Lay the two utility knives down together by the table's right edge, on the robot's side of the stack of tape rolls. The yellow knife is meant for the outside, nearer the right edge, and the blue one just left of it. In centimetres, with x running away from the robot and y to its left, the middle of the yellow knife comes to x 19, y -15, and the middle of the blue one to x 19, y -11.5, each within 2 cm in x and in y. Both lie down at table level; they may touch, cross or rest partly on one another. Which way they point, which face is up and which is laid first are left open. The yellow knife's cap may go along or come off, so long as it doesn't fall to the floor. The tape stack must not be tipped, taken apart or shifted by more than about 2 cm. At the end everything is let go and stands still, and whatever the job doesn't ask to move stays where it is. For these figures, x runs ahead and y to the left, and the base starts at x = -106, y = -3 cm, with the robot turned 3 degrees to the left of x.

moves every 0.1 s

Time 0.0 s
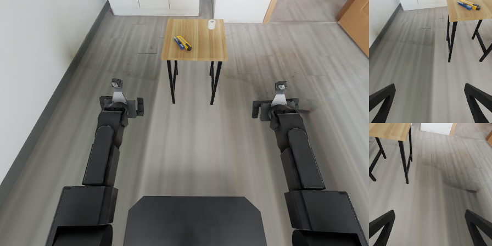C560 R580632349515553583598484493100e580608232 L441629354494551586599511501099e433608236

B505499500
B510498503
R501498500 B515497504
B518496505
B520496505
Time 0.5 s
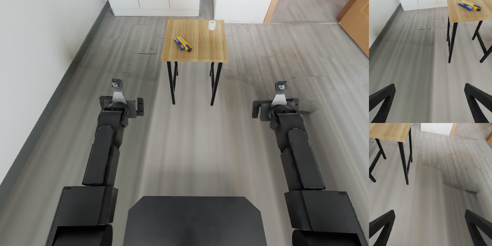C560 R580632349515553584598484493100e580608231 L441629354494551586599511501099e433608236

B520495506
B520495506
B520495506
B520495506
B520495506
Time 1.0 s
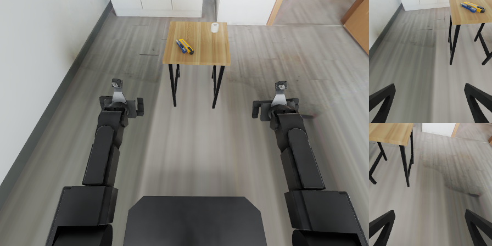C560 R580632349515553584598484493100e580608231 L441629354494551586599511501099e433608236

B520495506
B520495506
B520495506
B520495506
B520495507
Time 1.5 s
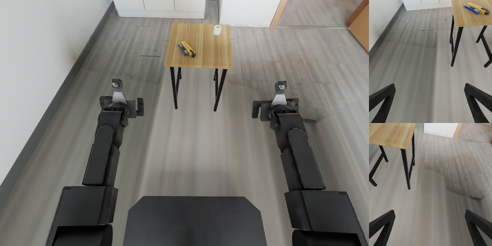C560 R580632349515553584598484493100e580608231 L441630354494551586599511501099e433608236

B520495506
B520495506
B520495506
B519495506
B519495507
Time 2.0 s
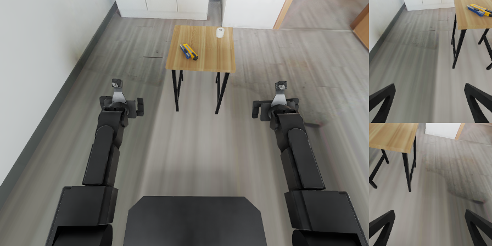C560 R580632349515553584598484493100e580608231 L441630354494551586599511501099e433608236

B519494506
B520494506
B520494506
B520495506
B520495507
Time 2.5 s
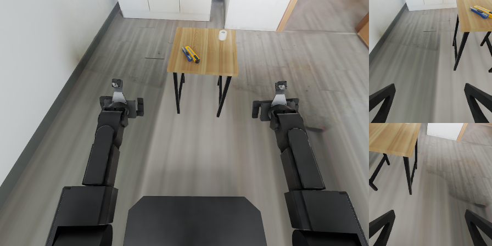C560 R580632349515553584598484493100e580608231 L441630354494551586599511501099e433608236

B520495506
B520495506
B520495506
B520495506
B520495506
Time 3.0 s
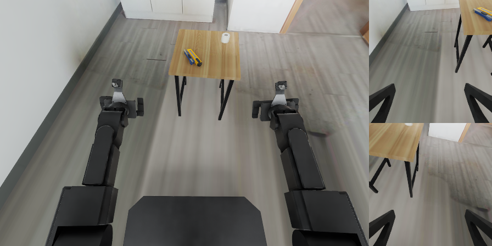C560 R580632349515553584598484493100e580608231 L441630354494551586599511501099e433608236

B520495506
B520495507
B519495506
B519494506
B519494506
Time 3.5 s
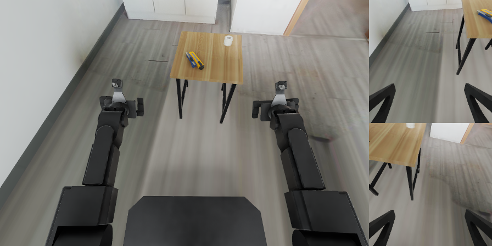C560 R580632349515553584598484493100e580608231 L441630354494551586599511501099e433608236

B520494506
B520495506
B520495506
B520495507
B520495506
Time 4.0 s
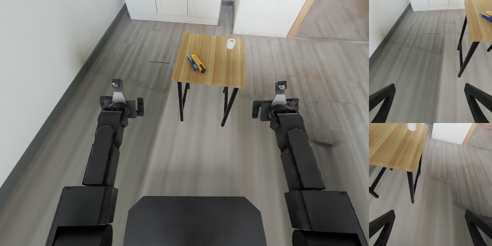C560 R580632349515553584598484493100e580608231 L441630354494551586599511501099e433608236

B520495507
B520495506
B520495506
B519495506
B519494506
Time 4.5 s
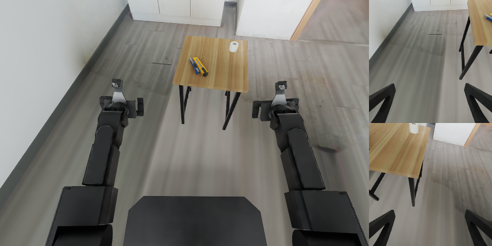C560 R580632349515553584598484493100e580608231 L441630354494551586599511501099e433608236

B519494506
B520494506
B520495506
B520495506
B520495506
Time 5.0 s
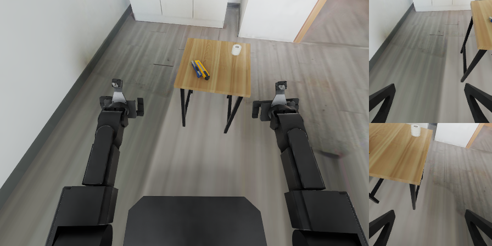C560 R580632349515553584598484493100e580608231 L441630354494551586599511501099e433608236

B520495506
B520495506
B520495506
B520495507
B519495506
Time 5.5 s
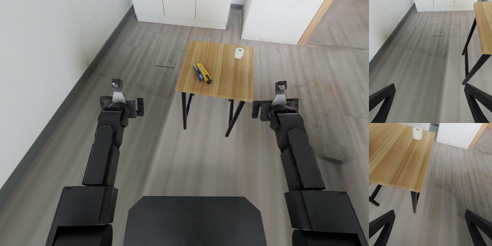C560 R580632349515553584598484493100e580608231 L441630354494551586599511501099e433608236

B519494506
B519494506
B519494506
B520495506
B520495506
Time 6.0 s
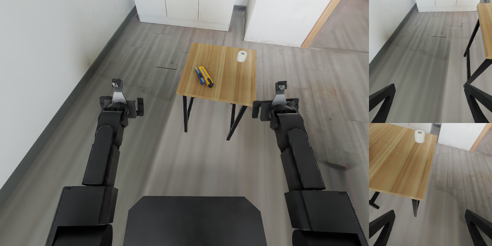C560 R580632349515553584598484493100e580608231 L441630354494551586599511501099e433608236

B520495506
B520495506
B520495507
B520495507
B520495506
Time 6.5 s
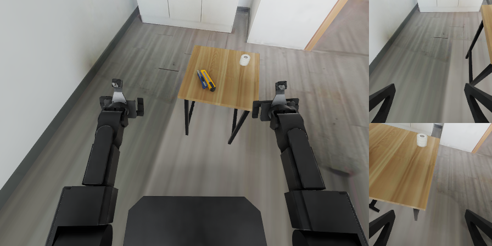C560 R580632349515553584598484493100e580608231 L441630354494551586599511501099e433608236

B519495506
B519495506
B519495506
B519495506
B520495506
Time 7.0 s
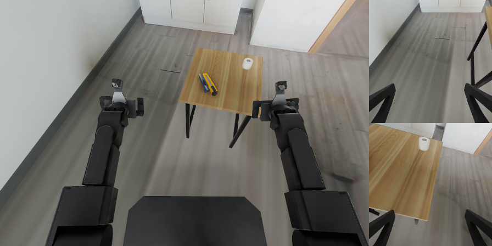C560 R580632349515553584598484493100e580608231 L441630354494551586599511501099e433608236

B520495506
B520495506
B520495506
B520495506
B520495506
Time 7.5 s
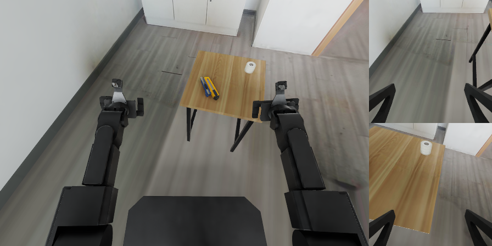C560 R580632349515553584598484493100e580608231 L441630354494551586599511501099e433608236

B520495506
B520495507
B519495506
B519495506
B519496506
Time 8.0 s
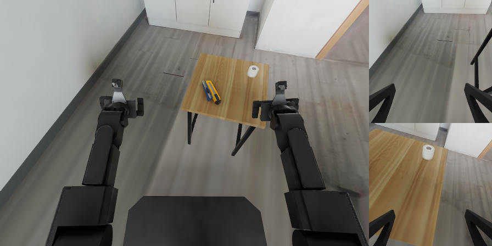C560 R580632349515553584598484493100e580608231 L441630354494551586599511501099e433608236

B520496506
B520496506
B520496506
B520496506
B520497506
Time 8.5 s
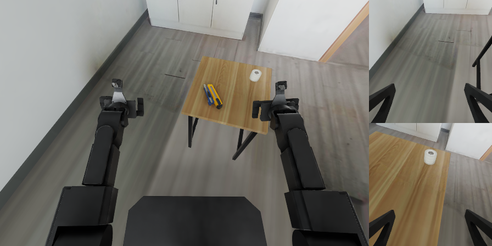C560 R580632349515553584598484493100e580608231 L441630354494551586599511501099e433608236

B520497506
B520497506
B520497506
B520497507
B520497507
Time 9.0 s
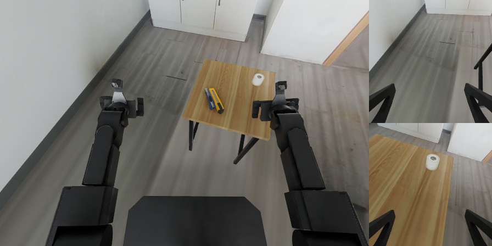C560 R580632349515553584598484493100e580608231 L441630354494551586599511501099e433608236

B520497507
B520498506
B520498506
B521498506
B521497506
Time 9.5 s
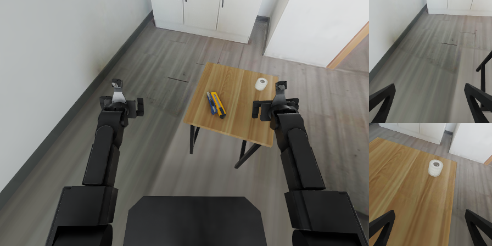C560 R580632349515553584598484493100e580608231 L441630354494551586599511501099e433608236

B521497506
B520497506
B520497506
B520498506
B520498506
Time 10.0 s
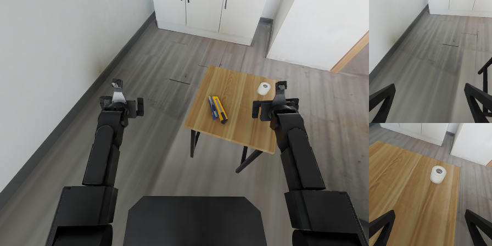C560 R580632349515553584598484493100e580608231 L441630354494551586599511501099e433608236

B520498506
B520497506
B520497506
B521497506
B521497506
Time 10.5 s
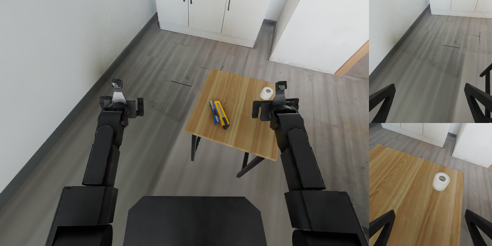C560 R580632349515553584598484493100e580608231 L441630354494551586599511501099e433608236

B521497506
B521498506
B520498506
B520498506
B520497507
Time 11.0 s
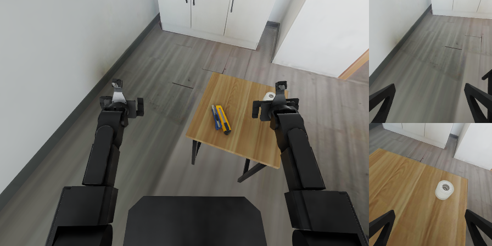C560 R580632349515553584598484493100e580608231 L441630354494551586599511501099e433608236

B520497506
B515498505
B511499503
B506500501
hold
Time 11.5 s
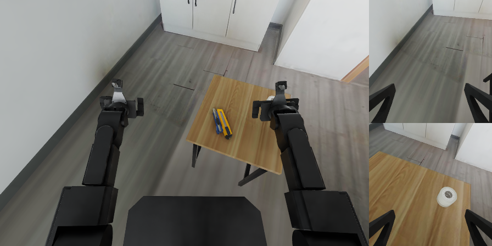C560 R580632349515553584598483493100e580608231 L441630354494551586599511501099e433608236

hold
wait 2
R487503498494499501500
R474505495488497502500
R462500497487495502494
R455497499487495503494
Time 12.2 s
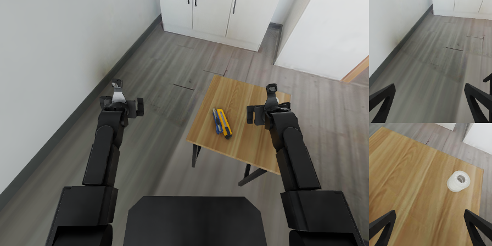C560 R572638344512570570599485499095e578609232 L441630354494551586599511501099e433608236

R467491506494496503500
R469490508494496503500
R467497502488496503500
R469494506493497503500
R465496506492496503492
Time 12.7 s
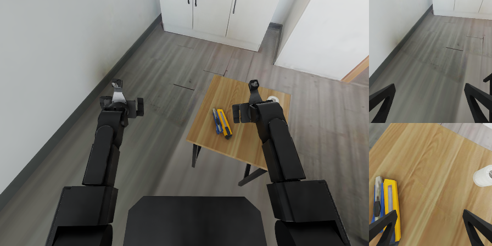C560 R558639342505583556599489507092e572609239 L441630354494551586599511501099e433608236

R465502500487496503492
R470499504492497503500
R471499505493497503500
R475502502491497502500
R475500504492497502500
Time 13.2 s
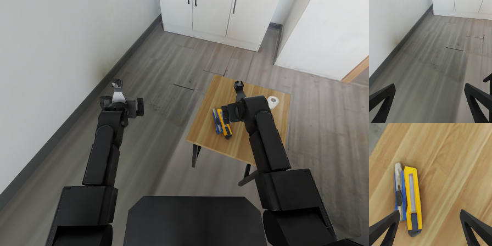C560 R547642340500592539599494512085e567609244 L441630354494551586599511501099e433608236

R476498505494497502500e496496517
R484497506498498502500e501496513
R490498506498498500494
R494500504497499500494
R492499506498498501500
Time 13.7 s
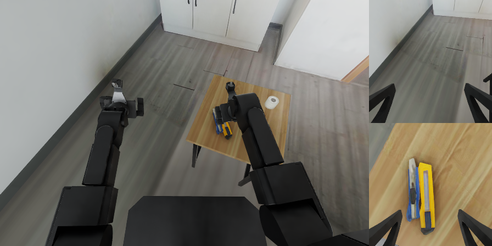C560 R541644339497595532599498515079e565608248 L441630354494551586599511501099e433608236

R490498506498498501500
R491498506497499501500
R488498506497499501500e502495514
R487498506e503495514
R493497506
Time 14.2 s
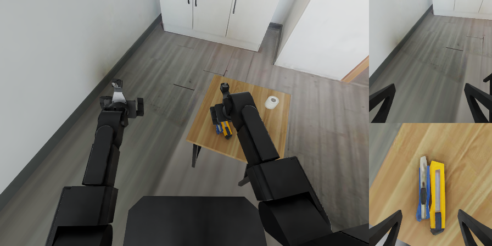C560 R537646338495596527599500517079e565607251 L441630354494551586599511501099e433608236

R502496506
R502495507
R500495507
R500495507
R500495507
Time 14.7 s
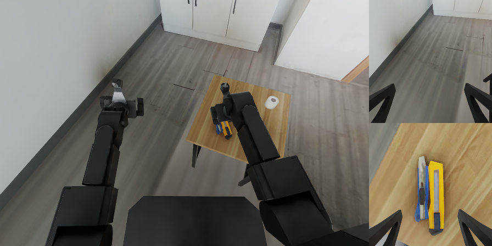C560 R537645339496596527599500517079e566607251 L441630354494551586599511501099e433608236

R500495505
R500498502
hold
hold
R500509504497499500500
R499518506495499499500
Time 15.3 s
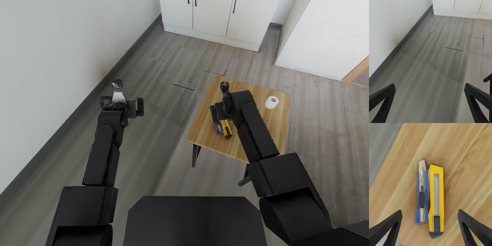C560 R537647341495597525599500517079e566606253 L441630354494551586599511501099e433608236

R500523505494499498500
R498524501494499499500
R497521499496499500500
R497516499e504497505
R497509498e504498503
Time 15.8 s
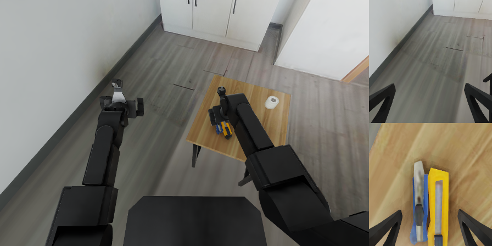C560 R536656342495598520598501518079e566605258 L441630354494551586599511501099e433608236

R501505499
R503502501500500499495
R501501500500500499495
R500499500501500499490
R500499500501500499490
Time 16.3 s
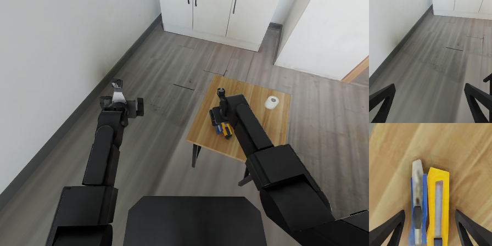C560 R537657342496598520598500518068e567604258 L441630354494551586599511501099e433608236

R500499500500500500490
R500499499500500500490
R500499500500500500490
R500500500500500500490
R500500500500500500490
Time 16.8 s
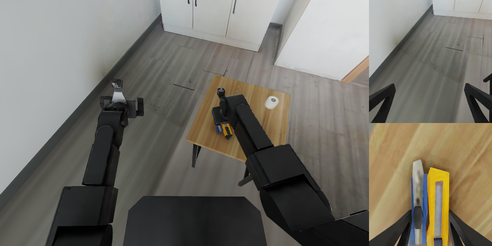C560 R537657342496598520598500518049e567604258 L441630354494551586599511501099e433608236

R499499500500500500490
R499499500500500500490
R499500499500500500495
R499500499500500500495
R500493499500500500495
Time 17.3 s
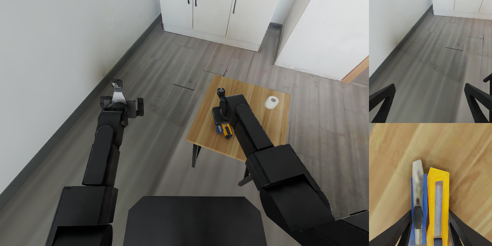C560 R537657342497598519598500519049e567604258 L441630354494551586599511501099e433608236

R500487499500500500505
R499479501
R499475501
R500483502e507498502
R501492502e507498502
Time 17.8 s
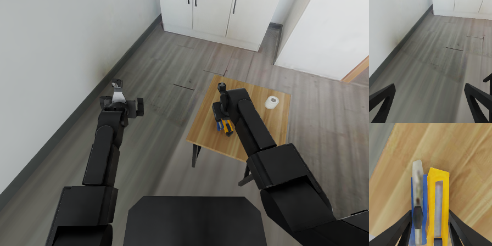C560 R536650342496598519598500518049e567604258 L441630354494551586599511501099e433608236

R503498500
R501497501
R499497501
R499497501
R500498501
